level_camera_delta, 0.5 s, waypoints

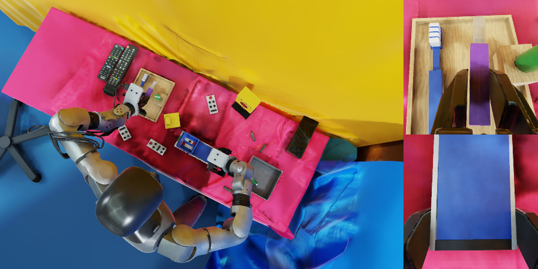R 48 1111 62, -54 79 29, 48 0 88, 66. L -212 1075 296, 41 68 61, 86 -5 -52, 18. Camera 1131, 0 99 14, 100 0 0

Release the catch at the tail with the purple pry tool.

R500500500500500500460 L490518496495492507482
